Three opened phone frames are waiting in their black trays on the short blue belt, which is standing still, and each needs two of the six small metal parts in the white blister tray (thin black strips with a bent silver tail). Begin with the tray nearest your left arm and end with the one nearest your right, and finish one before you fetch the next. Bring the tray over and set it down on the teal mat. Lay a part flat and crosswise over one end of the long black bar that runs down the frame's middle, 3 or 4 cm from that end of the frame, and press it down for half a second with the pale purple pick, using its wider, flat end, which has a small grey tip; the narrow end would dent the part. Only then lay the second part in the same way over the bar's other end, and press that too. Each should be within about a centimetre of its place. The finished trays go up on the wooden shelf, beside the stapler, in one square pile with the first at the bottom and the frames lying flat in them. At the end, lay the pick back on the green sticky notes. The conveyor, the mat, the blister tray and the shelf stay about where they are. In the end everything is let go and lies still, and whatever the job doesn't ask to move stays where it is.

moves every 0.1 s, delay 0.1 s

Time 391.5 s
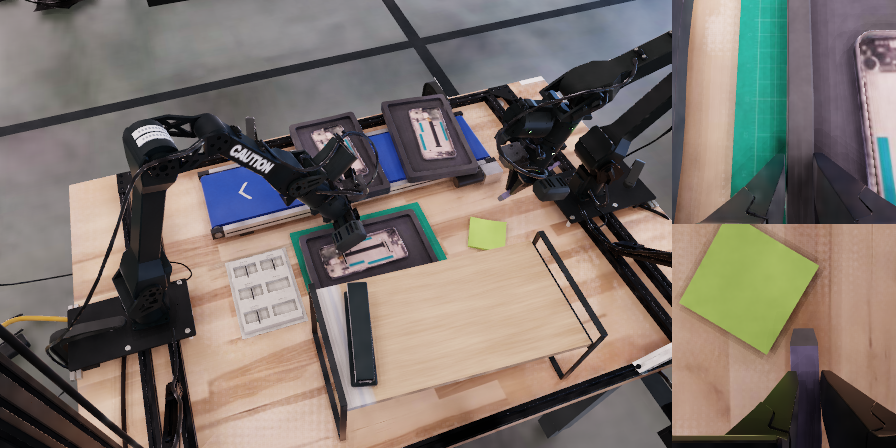C553 R588701423475597492468500595009 L513717414554582517529500404011

L500492500
L500487500
L501484500
L501484501
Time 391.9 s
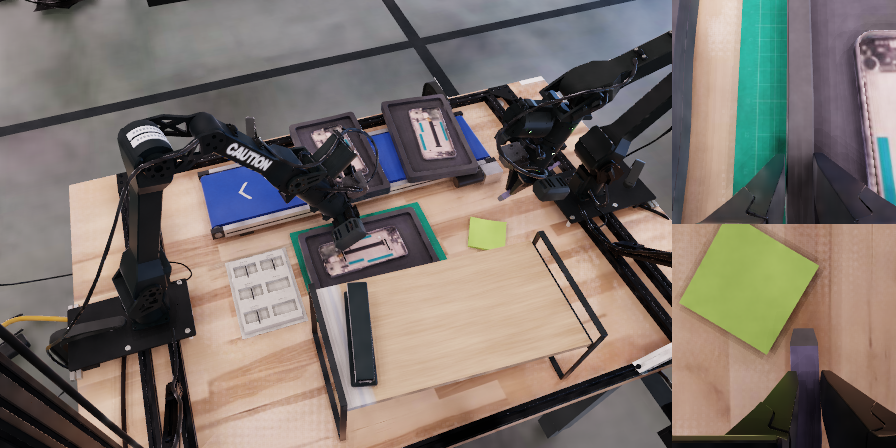C553 R588701423475597492468500595009 L512714414554582516529500404011

L500484501
L501488500
L501493501
L500498500
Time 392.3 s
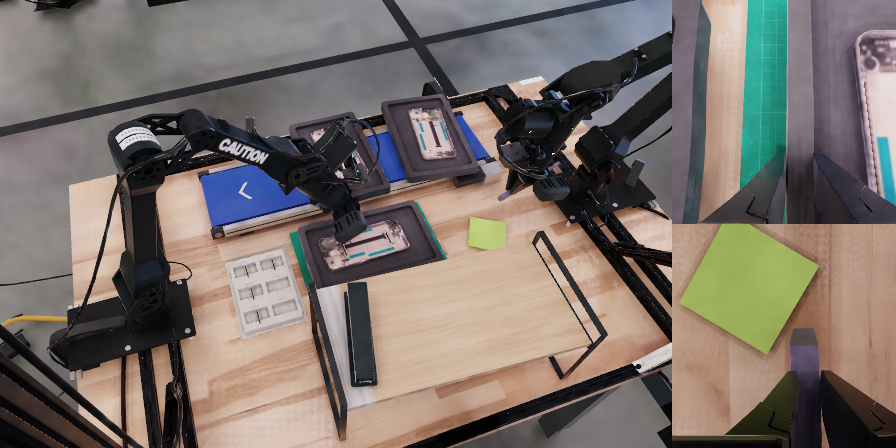C553 R588701423475597492468500595009 L513709414554582516529500404011

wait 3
L501498501
L503496501
L509489501
L517481503
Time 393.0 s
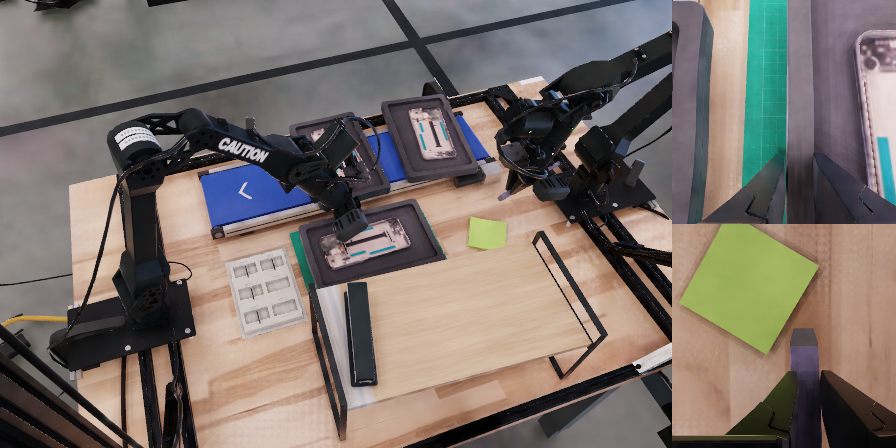C553 R588701422475597492468500595009 L513708414554582517529500404011

L523471503
L526464502
L528458499500501500490
L526456496
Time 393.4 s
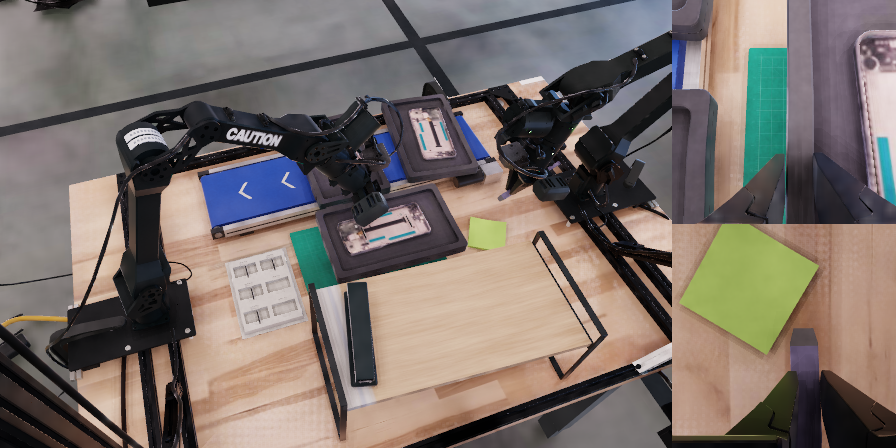C553 R588701422475597492468500595009 L523696415554582517529500404011

L522455495
L518458493500501500490
L513463493
L509472494
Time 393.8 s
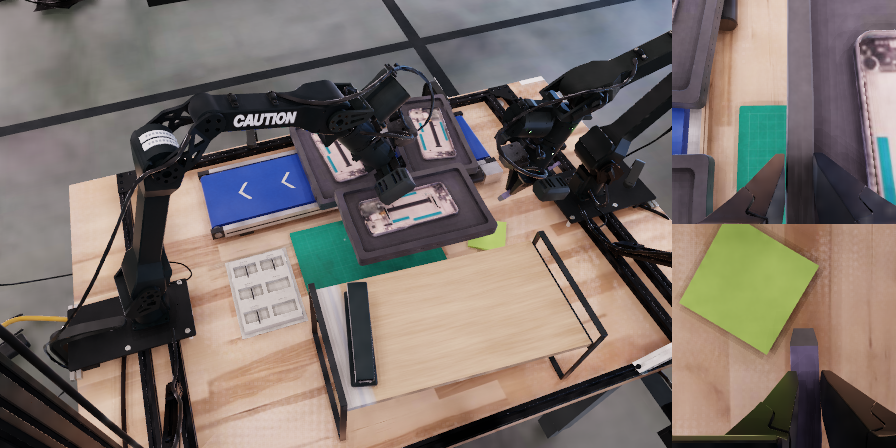C553 R588701422475597492468500595009 L532679413555582516527500404011

L505484496
L502494498
hold
hold
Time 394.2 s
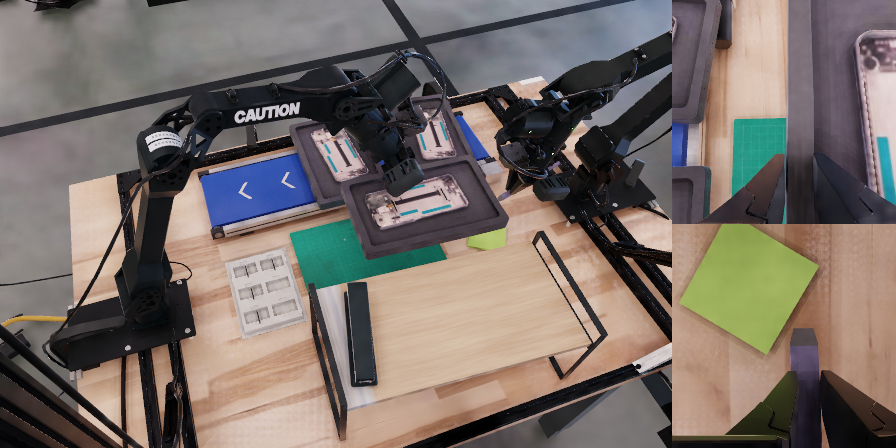C553 R588701422475597492468500595009 L534673412554582516527500404011

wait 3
L506500492
L519500468500501500490
L533503436
L539503413499502500490
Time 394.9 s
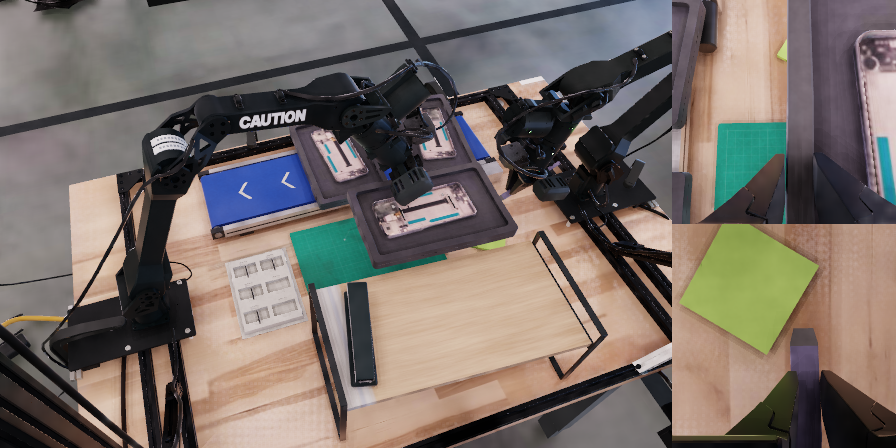C553 R588701422475597492468500595009 L539674404554583516527501404011

L534503406
L524502415499501499490
L513500442
L505500477
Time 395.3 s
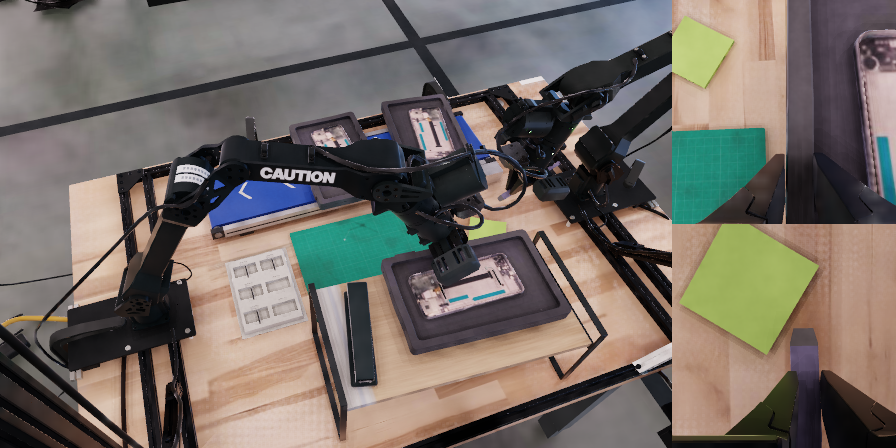C553 R588701422475597492468500595009 L551675369554583514525500403011

L501500497
L500499502
hold
hold
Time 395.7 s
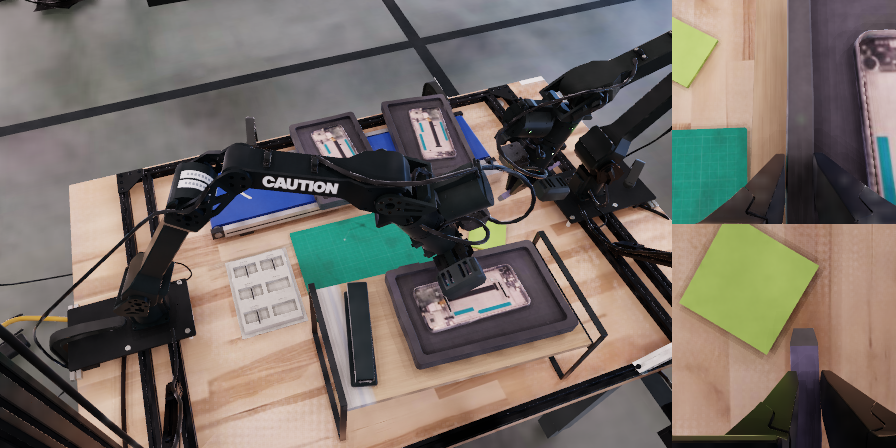C553 R588701422475597492468500595009 L551675366555583514525500403011

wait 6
L500505500
L500508500
L501511500
L501510500
L500507500
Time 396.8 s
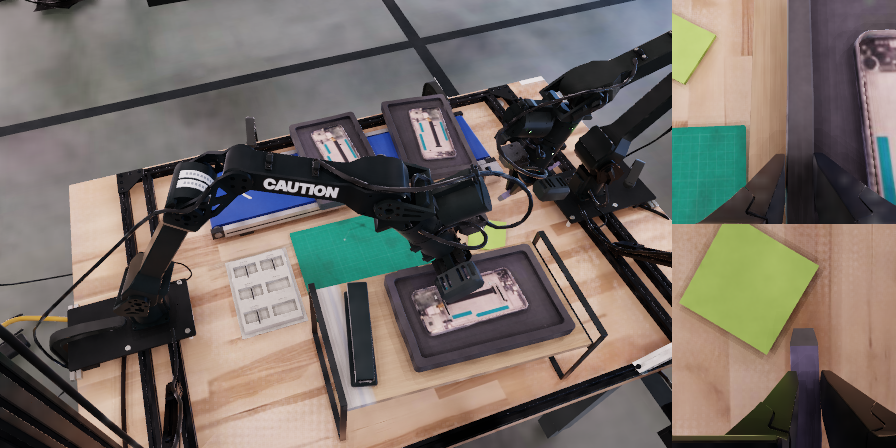C553 R588701423475597492468500595009 L551678366555583514525500403011

L500506500
L500504500
L500502499
hold
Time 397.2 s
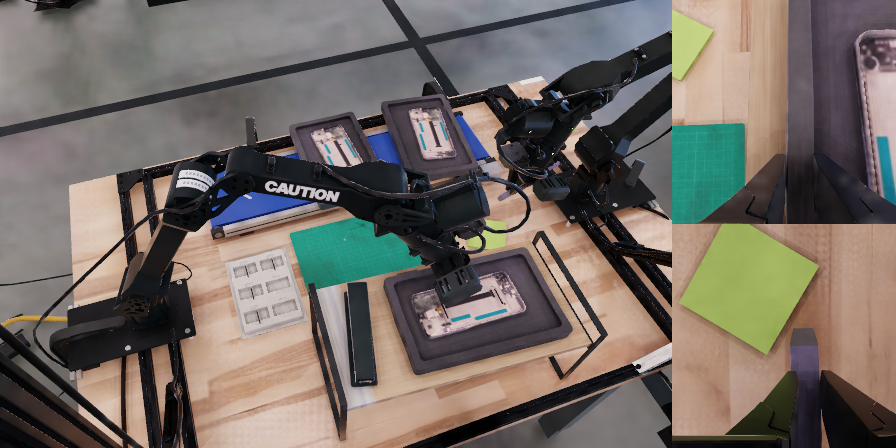C553 R588701423475597492468500595009 L551681366554583514525500403011

hold
L500499500500500500514
L500498500500500499514
L500498500500500499511
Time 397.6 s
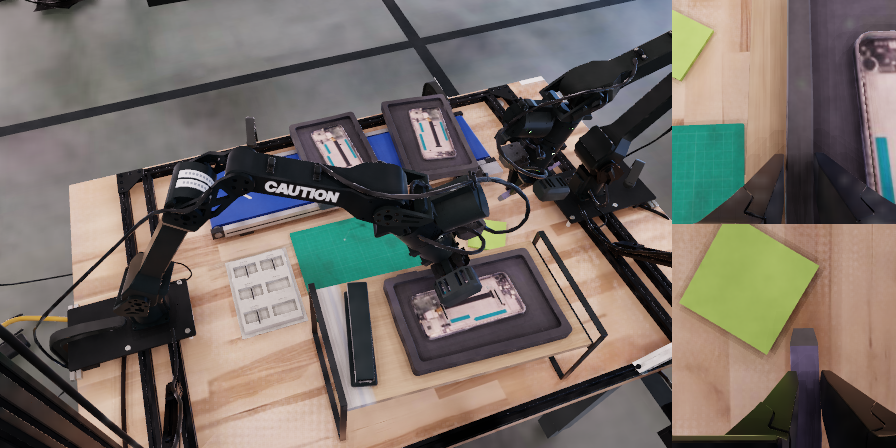C553 R588701422475597492468500595009 L551681366555582514525500403017

hold
L500498500
L500494501
L500489500
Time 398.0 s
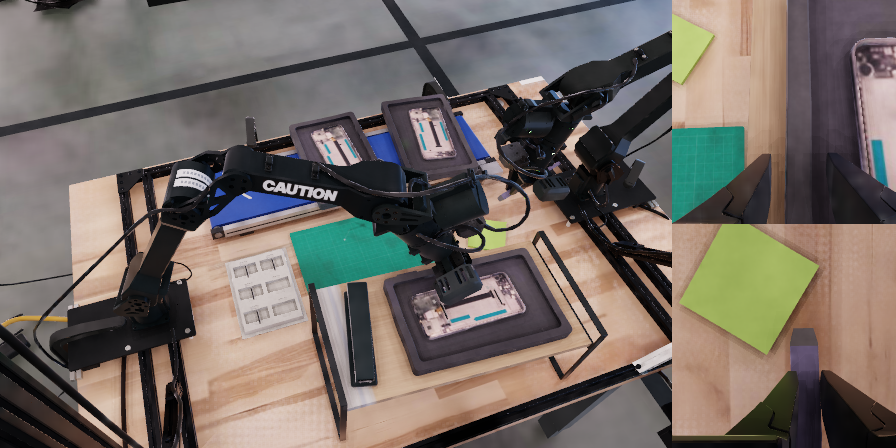C553 R588701422475597492468500595009 L552679366556582514525500403023

L500487500
L500486500
L500487500
L500493500
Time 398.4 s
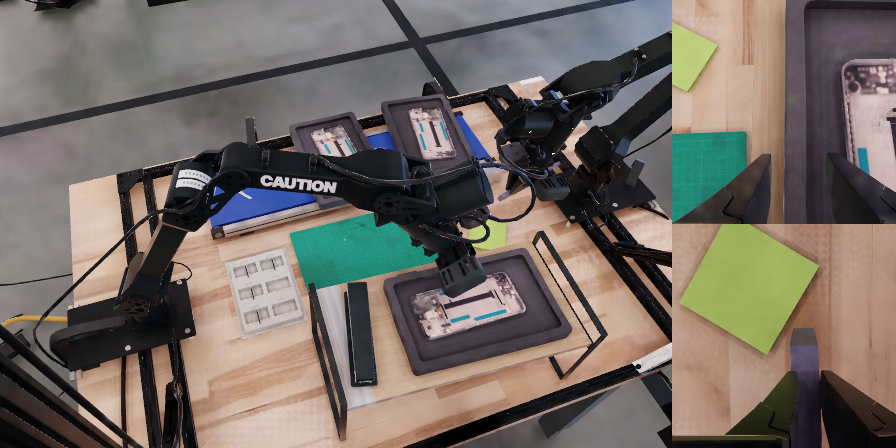C553 R588701422475597492468500595009 L552673366556582514525500403023

hold
L499502500
hold
hold
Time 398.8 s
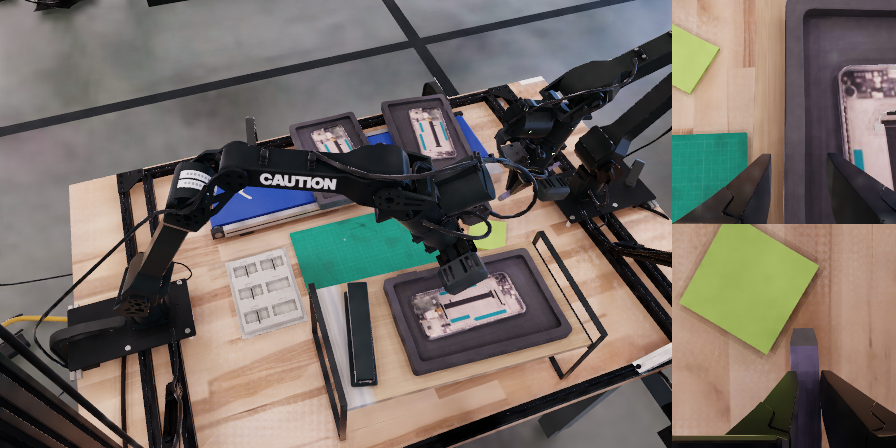C553 R588701422475597492468500595009 L552672366556582514525500403023

hold
hold
L499503508500497501500
L494509530499488502500
L486517559498476502500
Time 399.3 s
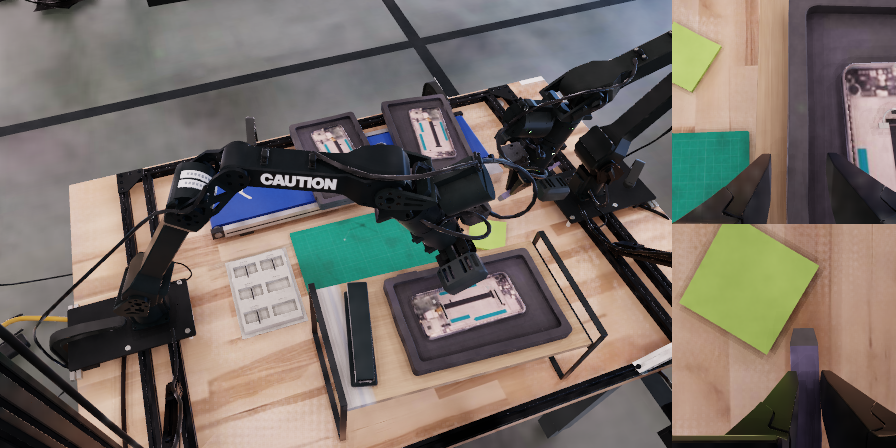C553 R588701422475597492468500595009 L551673368554582516528500404023

L473526584497464503500
L459530600497456502500
L443533607497450502500
L429533605499447501500
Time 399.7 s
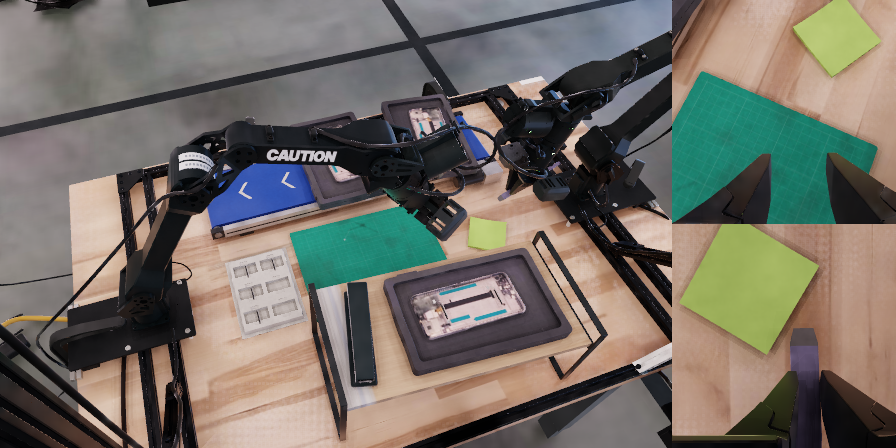C553 R588701422475597492468500595009 L538684403537585537572499430023

L418532596500447500500
L411529583502450500500
L412524567503454500500
L421520551504461500500
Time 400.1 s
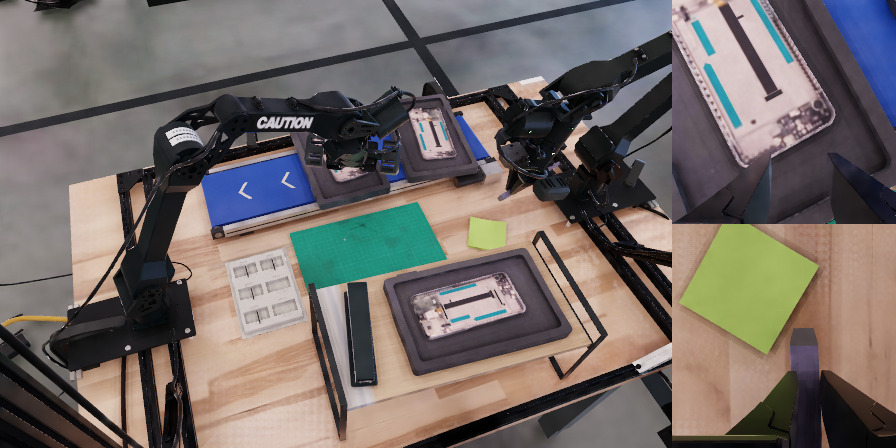C553 R588701422475597492468500595009 L505696440502585553600501495023

L439514533503471500500
L463508518502483499500
L485503506501493500500
L497501500
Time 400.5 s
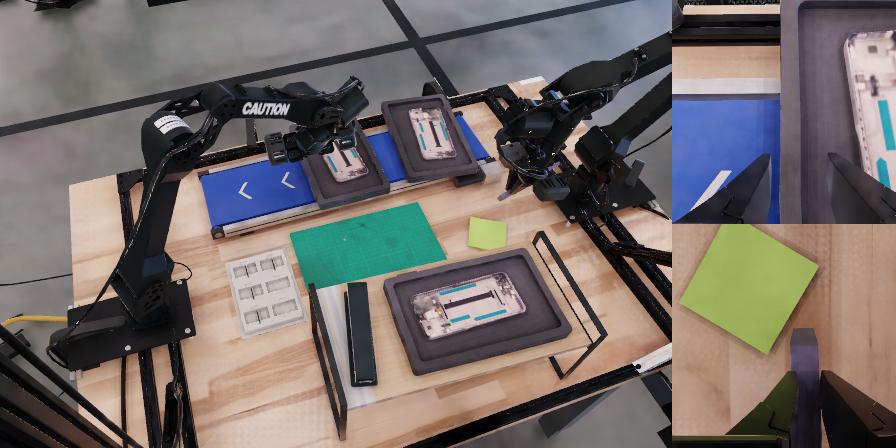C553 R588701422475597492468500595009 L483701452482582554595501530023

hold
hold
hold
L500505501
L500509501
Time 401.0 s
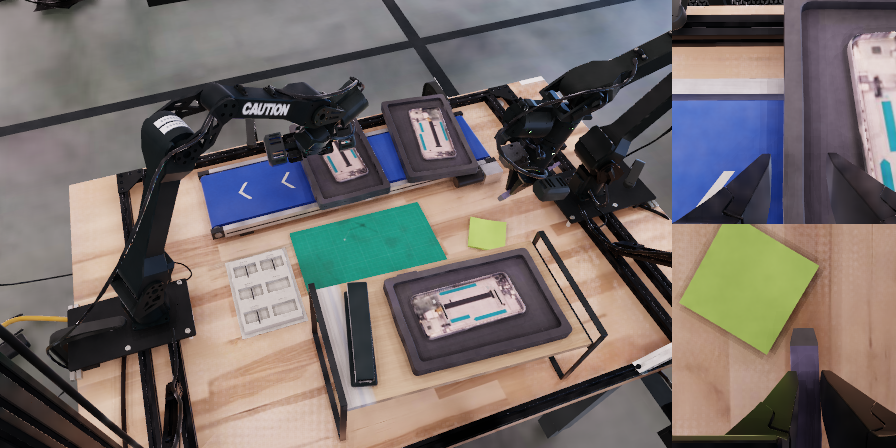C553 R588701422475597492468500595009 L483701452482582554595501531023

L499512500
L499513500
L500513501
L500513500
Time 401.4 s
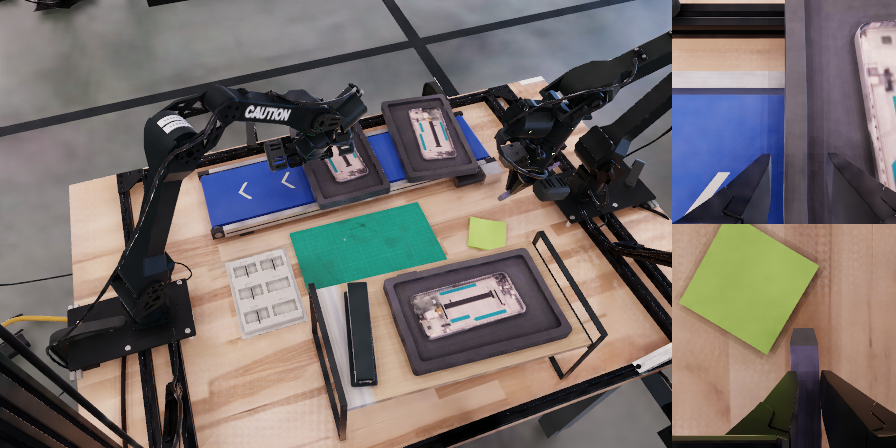C553 R588701422475597492468500595009 L483705452482582554595501531023

L499508499
L499505500
L501504500
L500505499
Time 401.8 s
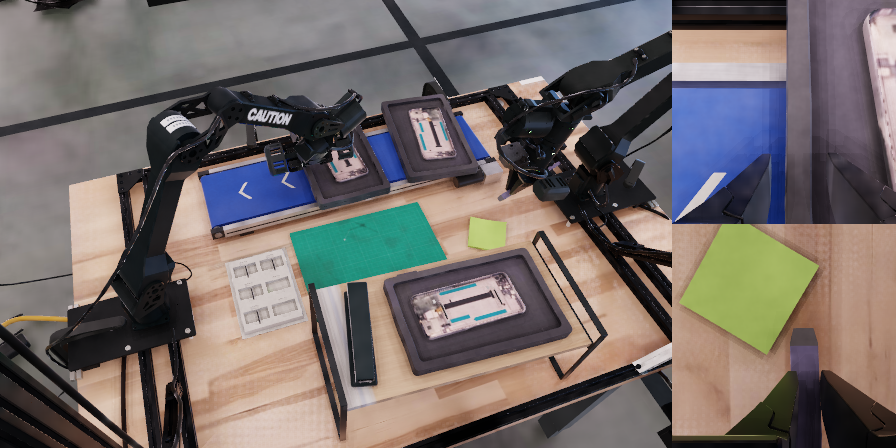C553 R588701422475597492468500595009 L483708452482582554595501531023

L500504499
L500503500
hold
L500500500500500500477
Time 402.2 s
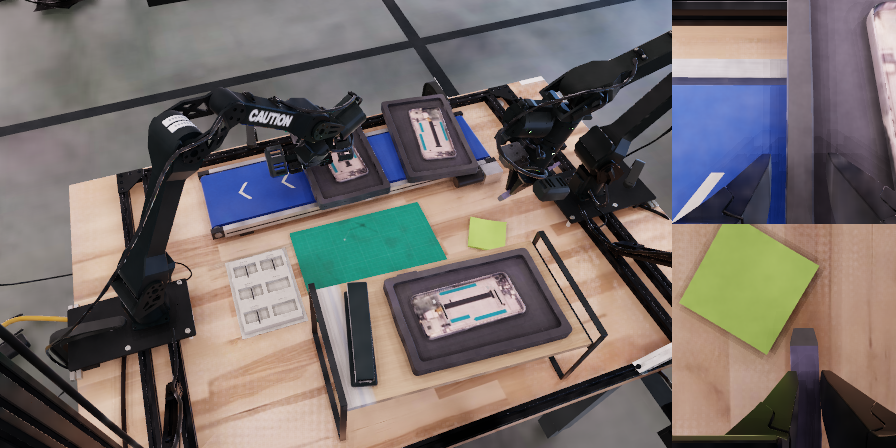C553 R588701422475597492468500595009 L483709452482582554595501531023

L499500500500500500477
L500500500501500500488
L501500499500500500490
L500501499500500500490
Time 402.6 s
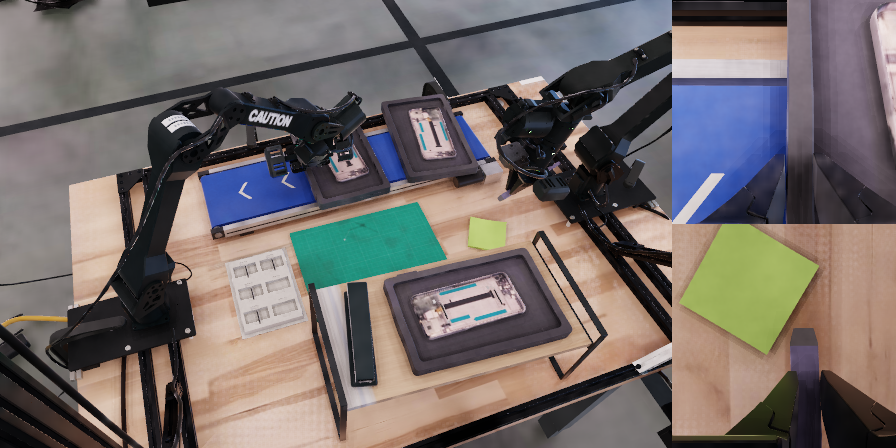C553 R588701422475597492468500595009 L483709452482582554595501531011

L500500500500500500490
L499496500
L500492500
L500488500
